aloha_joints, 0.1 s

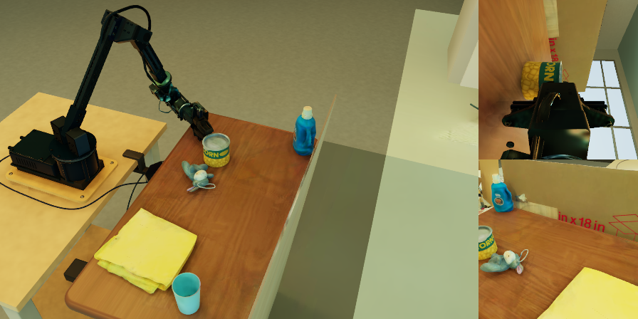R joints 69 37 28 -79 92 67, 235 189 54, 84 -53 -9, 7 -5 100, 10. Camera 600 -584 730, -26 70 -67, 94 35 0
[1.206, 0.653, 0.490, -1.371, 1.601, 1.171, 0.19]

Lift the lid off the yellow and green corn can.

[1.205, 0.644, 0.496, -1.372, 1.601, 1.168, 0.00]
